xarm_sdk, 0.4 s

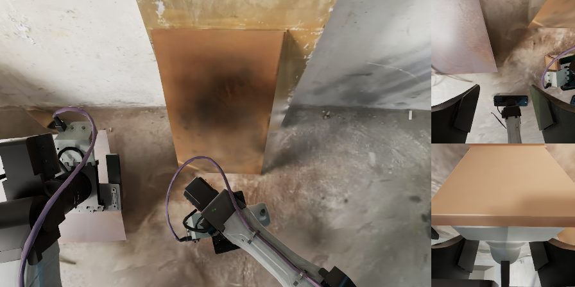R 239 -28 77, 1 -8 -100, 97 26 -1, 78. L 269 270 314, 49 -1 -87, 0 -100 2, 87. Camera 152 4 921, 34 5 -94, 2 -100 -5
right.set_servo_cartesian([239.5, -27.9, 76.7, -179.5, 4.6, 104.9])
right.set_gripper_position(763)
left.set_servo_cartesian([269.2, 269.5, 313.6, 179.0, -29.0, 0.7])
left.set_gripper_position(850)

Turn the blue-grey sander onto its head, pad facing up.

right.set_servo_cartesian([242.7, -27.3, 76.5, -180.2, 4.5, 104.9])
right.set_gripper_position(206)
left.set_servo_cartesian([269.1, 269.5, 313.7, 179.0, -29.0, 0.7])
